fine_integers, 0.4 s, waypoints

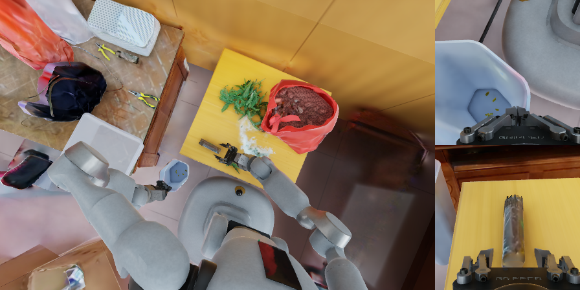R 297 213 18, 6 71 -71, 100 -9 0, 55. L 38 361 13, 13 -28 -95, -94 -35 -2, 2. Camera 241 190 1271, 6 2 -100, 35 -93 0
29750,21311,1820,-18506,-16835,-7652,5533,3804,36060,1259,24215,-16897,4021,218

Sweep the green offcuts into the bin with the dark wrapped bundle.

29605,21194,1990,-18467,-16837,-7634,5570,4001,35940,6420,25031,-15621,4404,0
